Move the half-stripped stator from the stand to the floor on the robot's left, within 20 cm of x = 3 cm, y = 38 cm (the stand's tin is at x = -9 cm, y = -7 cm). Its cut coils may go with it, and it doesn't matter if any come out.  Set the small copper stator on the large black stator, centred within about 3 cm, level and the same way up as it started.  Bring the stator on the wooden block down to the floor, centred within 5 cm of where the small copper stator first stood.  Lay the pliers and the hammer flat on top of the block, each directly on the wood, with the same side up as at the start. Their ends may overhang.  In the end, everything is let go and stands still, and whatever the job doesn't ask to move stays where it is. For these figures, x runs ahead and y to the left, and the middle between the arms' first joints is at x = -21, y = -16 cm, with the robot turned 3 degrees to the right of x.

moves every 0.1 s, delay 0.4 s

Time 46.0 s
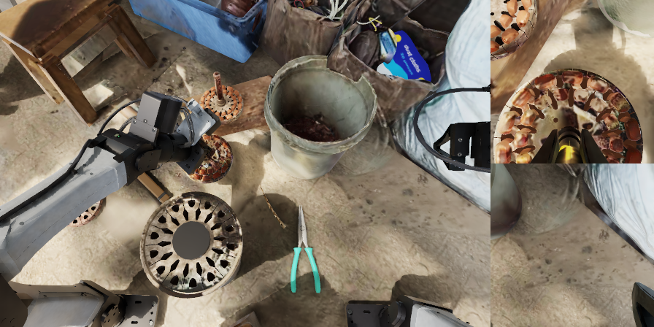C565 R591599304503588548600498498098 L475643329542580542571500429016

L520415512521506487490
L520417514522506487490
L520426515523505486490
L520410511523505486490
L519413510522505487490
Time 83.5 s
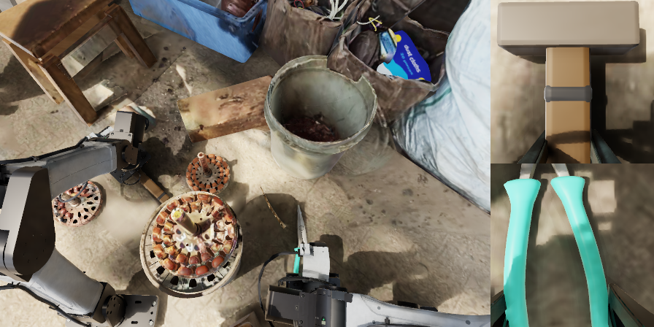C565 R534675257505594534600496498064 L413675333460586531566503575026

R483463525501485508490 L519445536513517500490
R485473518500486505490 L520454532511515500490
R485480513500488505490 L518463525509512500490
R485483509500490506490 L517469520508510500490
R484484508501493507490 L514470519508508500490
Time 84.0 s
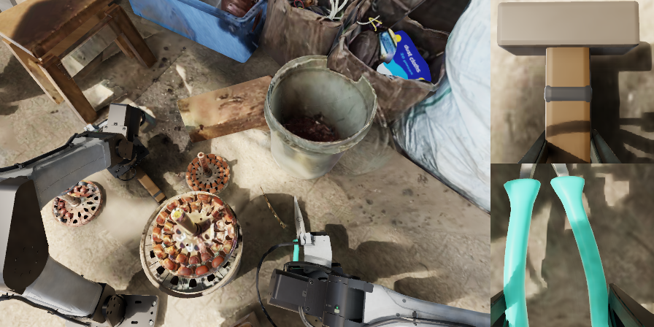C565 R533667262500594533600499504064 L415667335464586535572502569026

R483483508502495508490 L512471519509507500490
R482484507502496509490 L512470521510506499490
R483485507502498509490 L513470522511506499490
R484486507503499509490 L514469522511507499490
R483486507503499509490 L512471521511506499490
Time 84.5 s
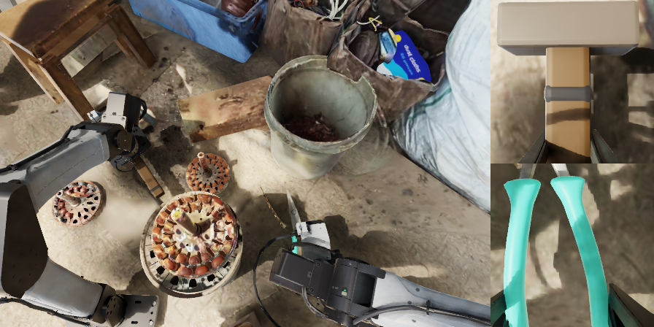C565 R533663265499595530599497515064 L418662339468586538579503561026

R483486507503499509490 L510472520511504499490
R484486507503499509490 L509473518511503499490
R484486507503500509490 L508473518511503499490
R483486507503500509490 L508473519511503499490
R483486507503500509490 L508473519511503499490
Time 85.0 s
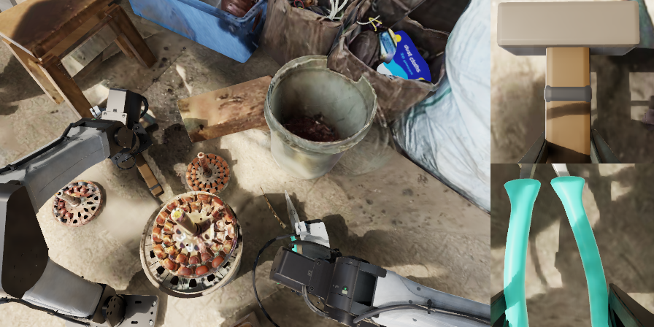C565 R533663265498596530598496517064 L420661340469587540582503557026

R483486507503500509490 L508473519511502499490
R483486507503500509490 L508473519511502498490
R484486507503500509490 L508473519511502498490
R485488506503500508490 L508474518511502498490
R489492504502500506490 L508474518511502499490
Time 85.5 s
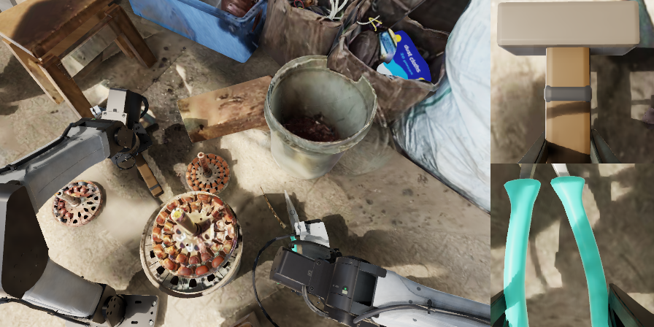C565 R533663265498596530598496517064 L420661340469587539582503557026

R492495503501500505490 L508474518511502499490
R492496503501500504490 L508474518511502499490
R492496503501500504490 L508474518511502499490
R492496503501500504490 L508474518511502499490
R492496503501500504490 L507476517511502499490
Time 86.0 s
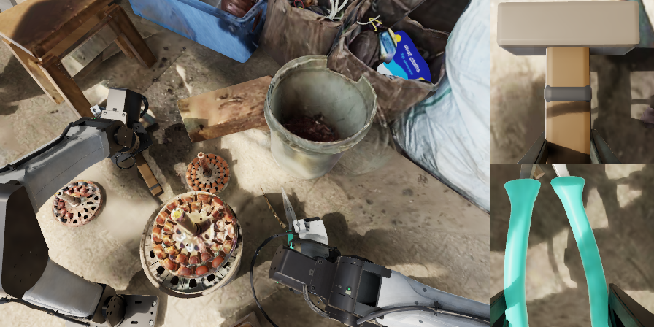C565 R531661266494595531598500517064 L420661340470587539582503557026

R493496503501500504490 L504479514509501499490
R493496503501500504490 L501486510507500499490
R493496503501500504490 L500492507505500500490
R493496503502500504490 L500494505504500500490
R493496503502500504490 L500495505503500500490
R493496503502500504490 L500495505503500500490
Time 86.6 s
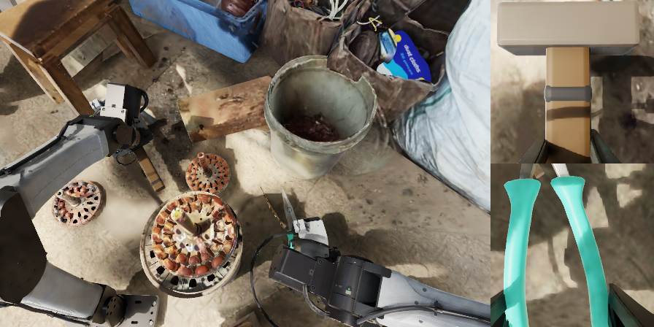C565 R531661266494595531598500517064 L422656343471584545583499555026

R494496503501500504490 L500495505503500500490
R494496503501500503490 L500495505503500500490
R494496503501500503490 L500495505503500500490
R494497502501499503490 L500495505503500500490
R494497502501499503490 L500495505503500500490
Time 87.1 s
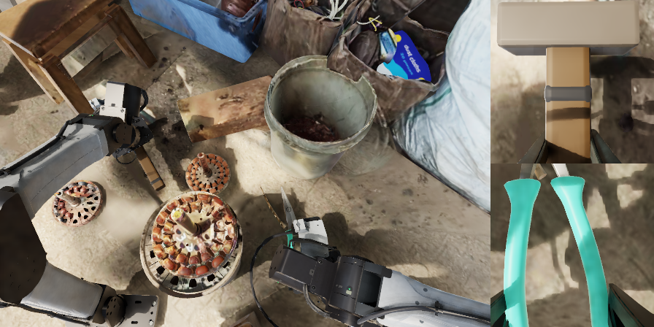C565 R530660266493595531599501517064 L422656344471584546583499555026

R494497502501499503490 L500496504
R495497502501500503490 L499496502
R495497502501500503490 L499497501
R495497502 L499497501
R496498502 L499497501
R496498502 L499498501
R496498502 L506495506501504500490
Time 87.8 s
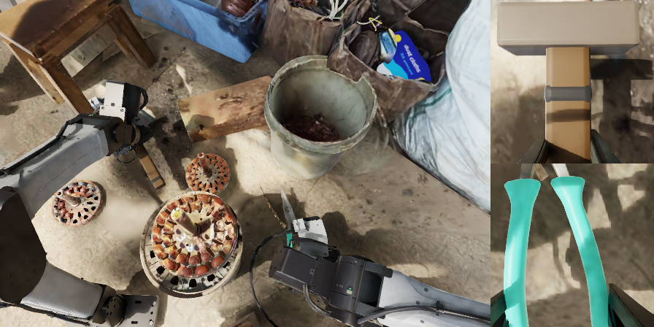C565 R530660266493595531598502517064 L422655345471583547583498555026

R496498502 L513493511501508500490
R496498502 L524489519500514499490
R496498501 L534489524499518499490
R497498501 L539495525496522499490
R497498501 L541505523493523500490
R497498501 L529516511490518500490
R497498501 L529519508490519501490
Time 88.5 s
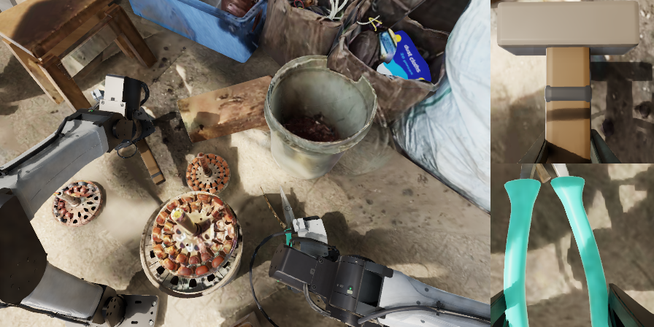C565 R530660266492595531598503517064 L426650349475581553587496548026

R497498501 L531517509490521501490
R497498501 L539515515491524501490
R498498501 L546514519492526500490
L547517517492527500490
L546521514491528500490
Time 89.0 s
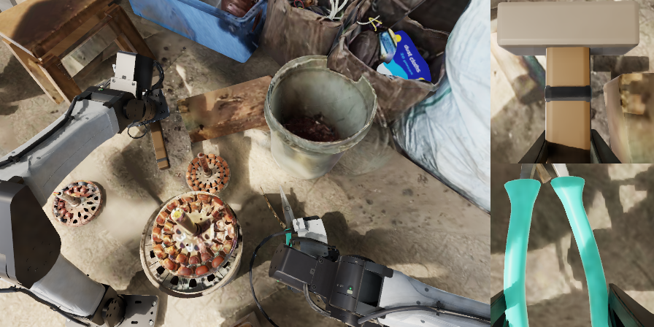C565 R530660267492595531598503517064 L438644359488581557596496526026

L543526510491527500490
L540529508491526500490
L535532504491524500490
L532533502491523500490
L525533500491520499490
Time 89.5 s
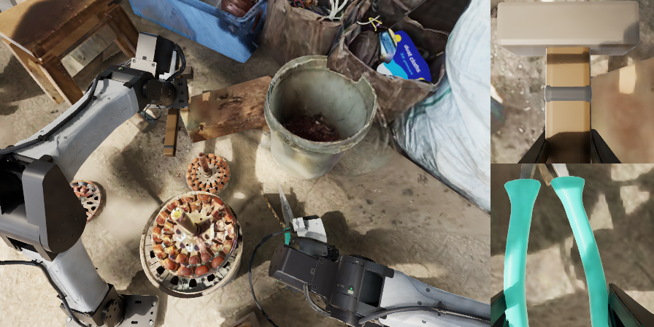C565 R529660267491594532598504517064 L454643368503583556600498497026

L520533498492517499490
L514532496493512499490
L510532495494509498490
L509530496494506498490
L508530496495505497490
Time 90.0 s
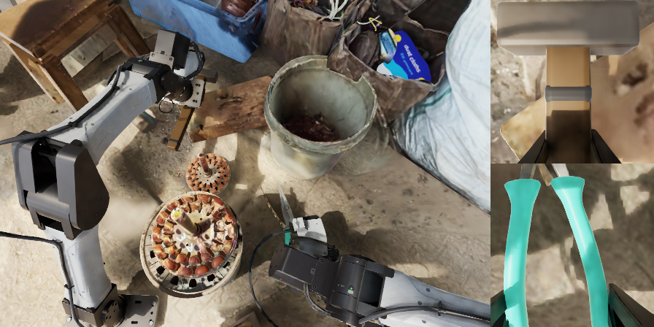C565 R529660267491594532598504517064 L464649372514586550596500472026

L506532494493503498490
L505534491492503498490
R496495508501496501490 L503538486489502499534
R493490516502492501490 L501540483488502500534
R486485526502489502490 L501539483488502500528
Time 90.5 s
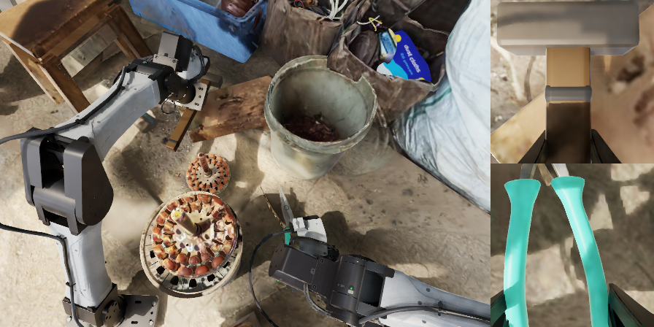C565 R529660267491594532598504517064 L466652372517586548594501466026

R479483532502487502490 L500541480486502500500
R476485533502485501490 L500542479486502500500
R473490533501486500490 L498529484489501500500
R472493531501488500490 L496516489492500499500
R470493532500490501490 L493503493495499499500
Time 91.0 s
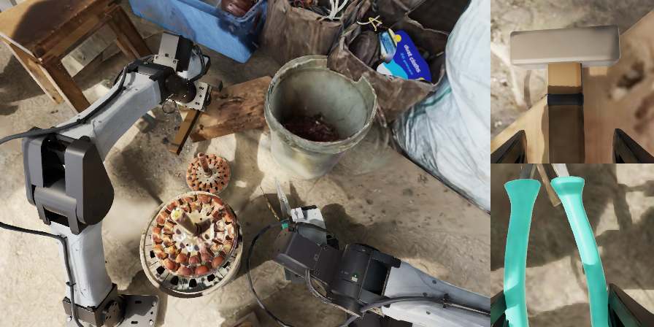C565 R527656273487594533597506522064 L466652373517585549594501465059

R476496523500492501490 L494502494495499499500
R475495524500494502490 L491495488495500499500
R473496525500496501490 L485493482493500499500
R469495531500497501490 L480492477491501499500
R476498523 L482502477489501499500
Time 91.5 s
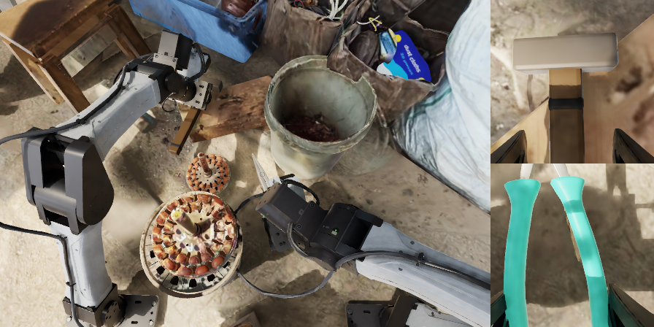C565 R518650287482593533594506532064 L467650374518584551594501465059

R478497521500499501490 L476507476488501499500
R478497522499501501490 L472511475487502499500
R472495528500502501490 L466511473487502499500
R478498522 L472516474487502500500
R480498521500503501490 L472520473486503500500
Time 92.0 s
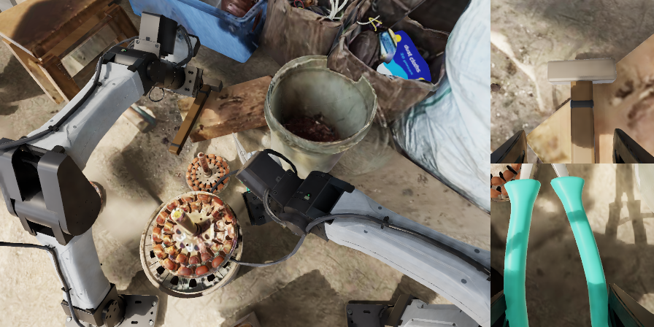C565 R508646298479591535593508536064 L462636374518580557594502467059

R480497522500505500490 L471527473485504499500
R475493529501507500490 L465529472484504499500
R481497523501507500490 L471532474484503499500
R485496523502509500490 L473529474485503498500
R486496524502511499490 L476528473486504498500
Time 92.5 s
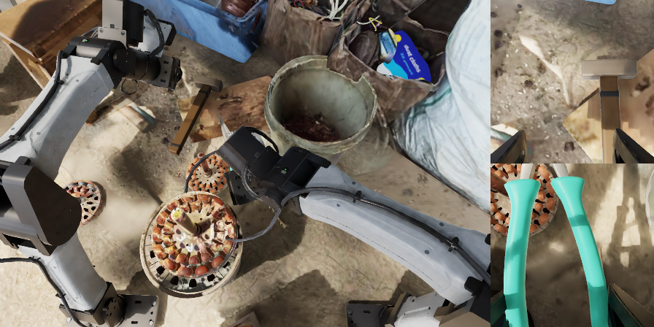C565 R498641308477590537593509534064 L451626373517578560595504468059

R480492532504512500490 L472527472486504497500
R485497526504510500490 L476528474486503497500
R489499526505513499490 L478527474486503496500
R491499529506515498490 L482527473486504496500
R488498535507517498490 L482527473486504495500
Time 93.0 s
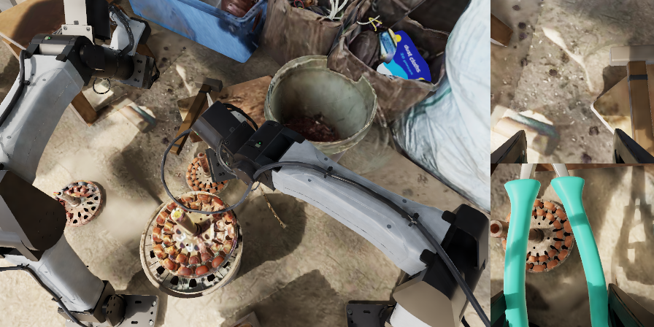C565 R489635319477588542595512527064 L437623371515578560595506468059

R493506539509519497490 L480526473487503495500
R502516540510521495490 L482526474487503495500
R507521533508518494490 L490529476487504495500
R511529533507518493490 L494531477486504494500
R512529531506516493490 L498533479486504494500
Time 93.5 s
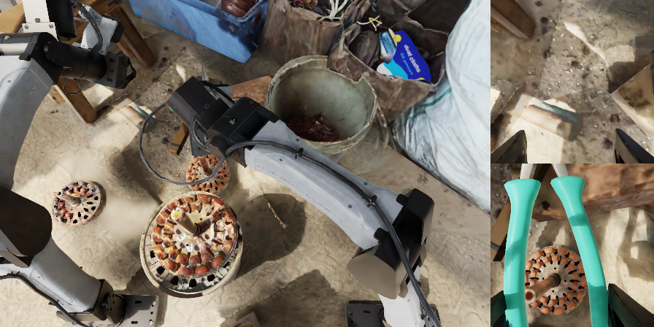C565 R481630331481583553598513515064 L425619368514578561595507469059

R511528530507515494490 L499533480486503494500
R510521521505511495490 L501532481487503494500
R509520517504510496490 L504532482487503493500
R506516516505509497490 L505532482487503493500
R505516516505508497490 L505533483487502493500
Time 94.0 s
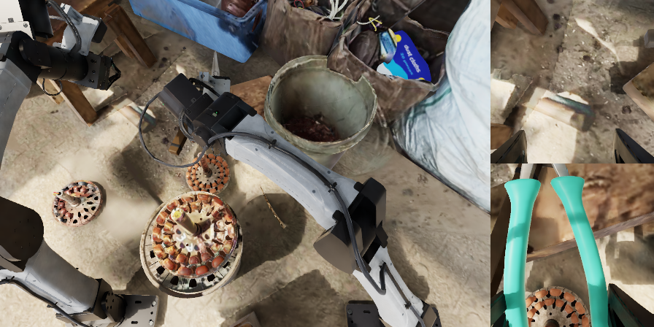C565 R481636343495578562600508498064 L419617366513577562595509469059

R506519514504508496490 L505534483486502493500
R505519512503507496490 L505534483486502493500
R505517511503507496490 L505534483486502493500
R506516510503506496490 L505533484487502493500
R507516509503506496490 L505533484487502493500
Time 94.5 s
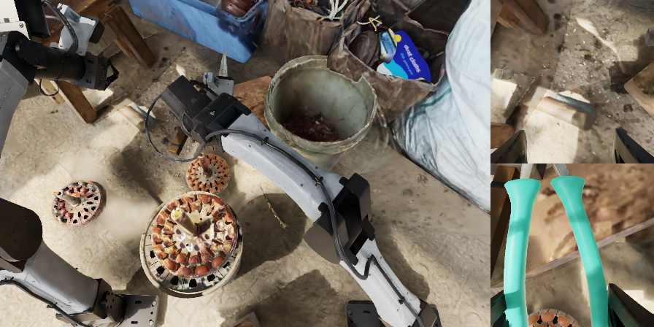C565 R483641348502577564599506490064 L418616365513577562594509468059

R507517509502506495490 L504531485488501494500
R506517508502506496490 L505528487489501495500
R505517507502505496490 L504527488489501495500
R507515503501504495490 L504526488490501495500
R506513503501504496490 L504526489490501495500
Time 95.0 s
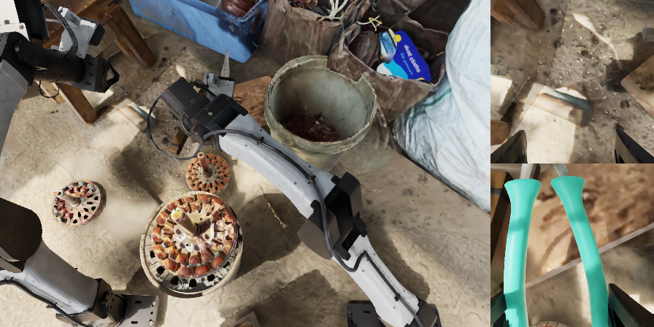C565 R484643351505576565599505487064 L418618364515579560594507468059

R506513503501504496490 L504526489490501496500
R506513503501504496490 L504526489490501496500
R506513503501504496490 L504526489490501496500
R506512503501504496490 L504526489490501496500
R506512503501504496490 L504526489490501496500
R505512503501504496490 L504524490491501496500
R505512503501504496490 L502518494493501497500
R505512503501503496490 L501512498496500497500
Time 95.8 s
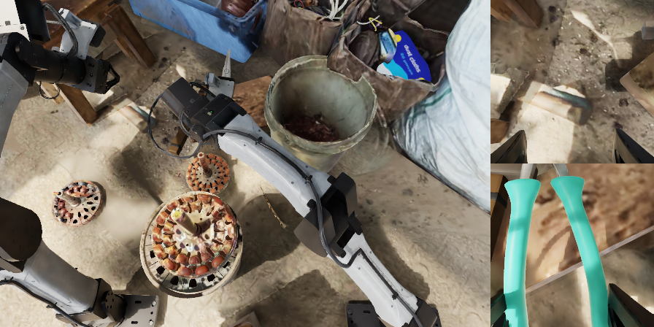C565 R484645352506575566599505485064 L418618364515579559594506468059

R506513503501503496490 L500510500497500498500
R506513503501503496490 L500509501
R506512503502503496490 L500510501
R505508504502503497490 L500510501
R504506504502503497490 L500509501
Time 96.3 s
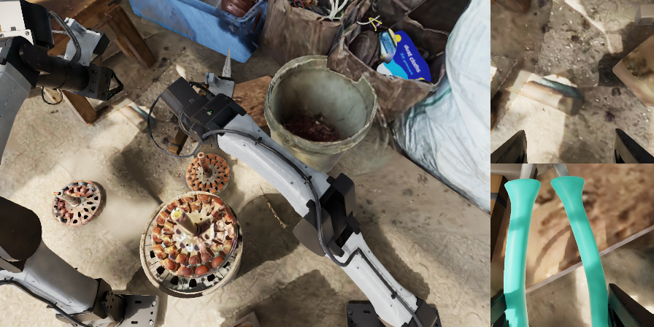C565 R483645352506575565599505485064 L419622361518582554594501467059

R504501504503503498490 L500509501
R504503504503503498490 L500509501
R505508503502503497490 L500509501
R505508503502503497490 L500509501
R504505503503503497490 L500509501
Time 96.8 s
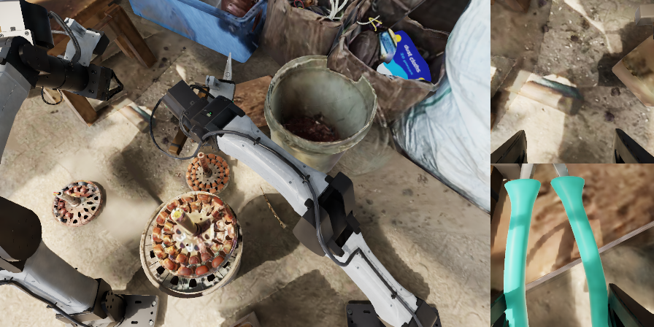C565 R484646352507576565599504484064 L419622361518582554594501467059

R504504504503503497490 L499508501
R503503503502503498490 L499507501
R503502503502502498490 L499507501
R502503503502502498490 L499507501
R503506502501502498490 L500507501
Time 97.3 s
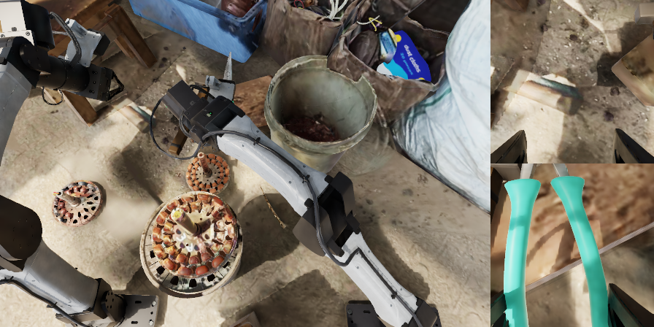C565 R484647352508576565599503484064 L420623361519582554594501466059

R503506502501502498490 L500506501
R503506502501502498490 L500504500
R503506502501502498490 L500504500
R503506502501502498490 L500504500
R503515505501502496490 L500504500
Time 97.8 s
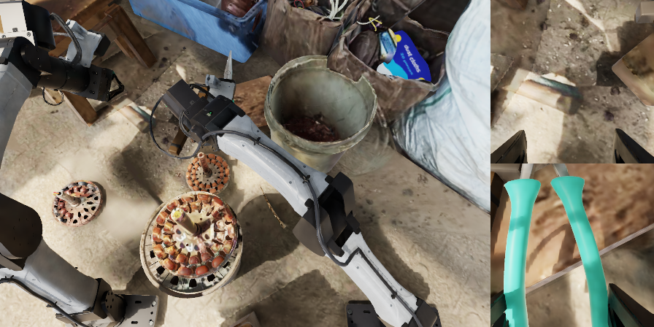C565 R484646352508575565599503484064 L419623361519583553594500466059

R503522507501502495490 L500504500
R502524506500501495490 L500504500
R502523505500501496490 L500503500
R502518504500500497490 L500503501
R501516504
R501513504
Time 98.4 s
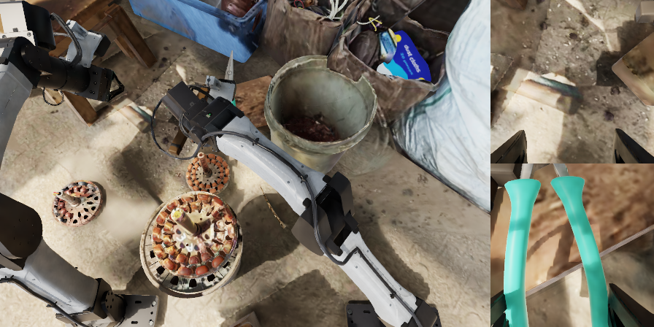C565 R485649353511574566598501482064 L419624361519583553594500466059

R500508504501500498490
R500507503
R499507502
R499510502
R500511501
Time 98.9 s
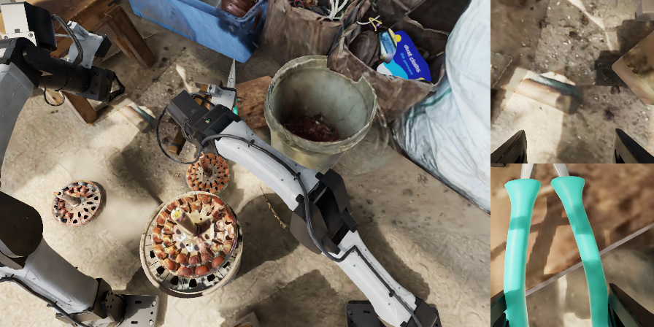C565 R486656354514575565598498481064 L419624361519583552594500466059

R500509500
R500506500
R500506500
R500506500
R500506500
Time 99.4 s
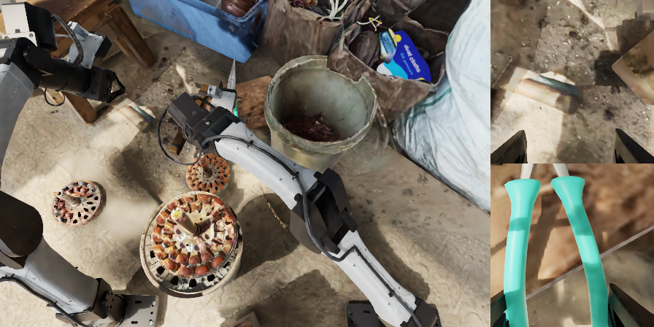C565 R486657355514574566598498481064 L419625361519583552594500466059

R500506500
R500506500
R500506500
R500506500
R500506500
R500506500
R500506500
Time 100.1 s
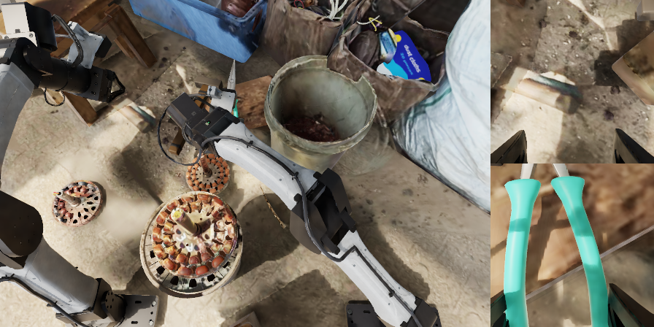C565 R486657355515573566598498481064 L419625361519583552594499467059

R500506500
R500506500
R500506500
R500506500
R500506500
R501502499
R501498497498500501490
R501499497498500501506
R501499497
R501499497498500501508
R501499497
R501499497
R501500497
R501499497498500501534
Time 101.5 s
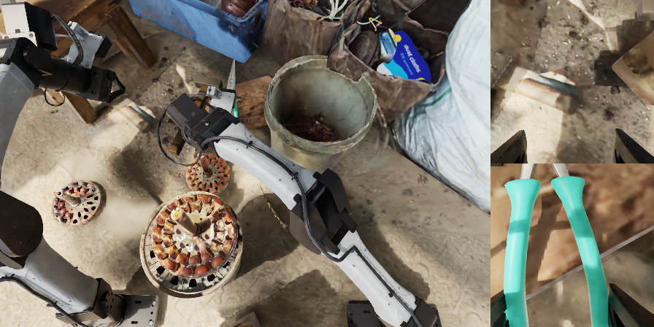C565 R486657355515573567598497481064 L419625361519583552594499467059

R501499497498500501534
R494491492498499504519
R485484488499497507500
R476471482503495505500
R469458477507493502500
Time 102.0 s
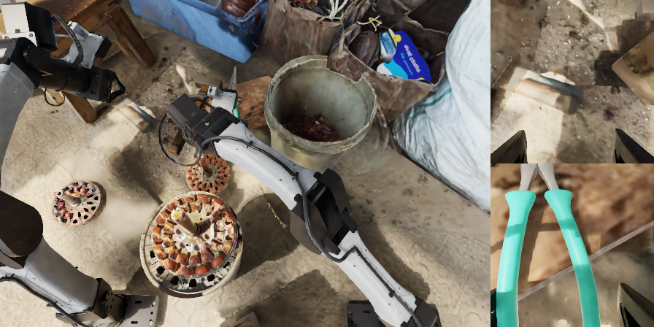C565 R488656354519572566598493480087 L419625361519583552594499467059

R471447467504491503500
R479441461500489504500
R497446463494489503500
R508453466491490502500
R510469473490491501500
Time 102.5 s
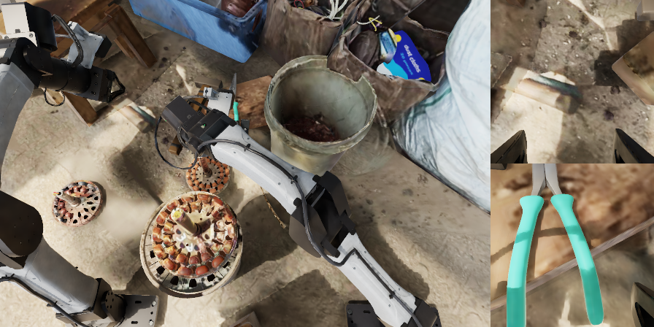C565 R484652351517570569598494482097 L419625361519583552594499467059

R509484476489492500500
R506497481490494499500
R504502485491495499500
R503501487492496499500
R502498487493496500500
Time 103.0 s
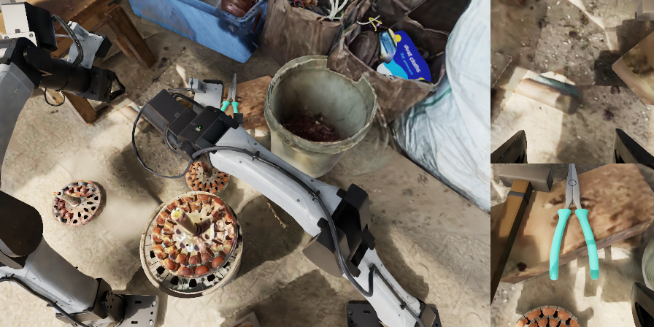C565 R481633342507569572600499492097 L419625361519583552594499467059

R502496488494496501500
R502496488494497501500
R501495489494497501500
R500493490495497502500
R500493490495497502500
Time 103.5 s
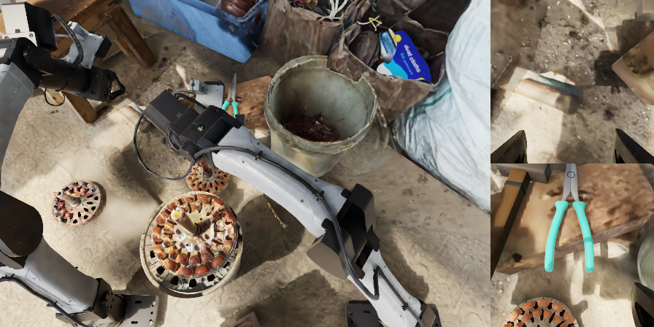C565 R482634341507571570600496494097 L419625361519583552594499467059

R500493490495497502500
R500493490495497502500
R500493490495497502500
R500493490495497502500
R500493490495497502500
R501492491496497502500
R501492493497498502500
R501493496
R501499497
